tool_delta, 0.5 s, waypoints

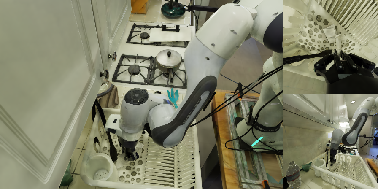R -65 779 348, -15 98 -10, 53 -1 -85, 14. Camera 852, 0 75 66, 100 0 0

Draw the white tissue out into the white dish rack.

R501500500500500500540
